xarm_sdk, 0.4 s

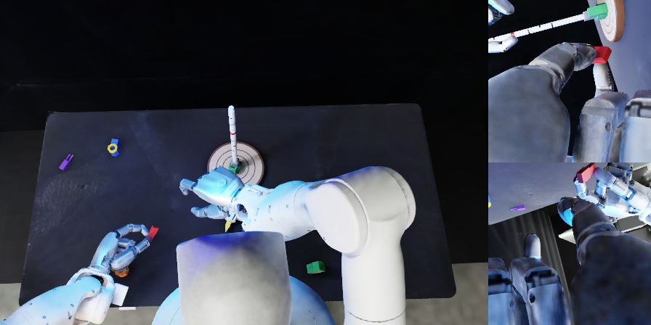R 363 125 214, 4 53 -85, -87 -40 -29, 35, tips -49 -72 202, -46 -116 202, -26 -75 100, -5 -78 94, 13 -85 83. L 300 244 121, 39 -87 -31, 68 50 -54, 7, tips -38 88 191, -39 101 191, -25 76 99, -4 79 94, 15 84 84. Camera 67 -8 1231, 36 0 -93, -1 -100 -1
right.set_servo_cartesian([363.4, 125.0, 214.3, -161.1, 26.5, -56.3])
right.set_gripper_position(307)
right.move_thumb(-48.6, -72.1, 201.7)
right.move_index(-46.2, -116.3, 201.6)
right.move_middle(-25.7, -75.5, 100.0)
right.move_ring(-4.7, -78.0, 93.8)
right.move_little(13.4, -84.8, 83.4)
left.set_servo_cartesian([299.8, 244.3, 120.7, -119.6, 51.3, -179.8])
left.set_gripper_position(59)
left.move_thumb(-37.8, 87.7, 190.8)
left.move_index(-39.1, 101.3, 191.4)
left.move_middle(-24.5, 76.5, 99.5)
left.move_ring(-4.3, 78.6, 94.1)
left.move_little(14.8, 84.2, 84.0)

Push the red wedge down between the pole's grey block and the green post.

right.set_servo_cartesian([345.3, 129.7, 209.4, -154.9, 15.0, -42.2])
right.set_gripper_position(323)
right.move_thumb(-48.6, -72.3, 201.6)
right.move_index(-46.0, -115.7, 201.4)
right.move_little(13.4, -84.9, 83.4)
left.set_servo_cartesian([304.3, 219.0, 124.6, -113.8, 52.3, -176.5])
left.set_gripper_position(0)
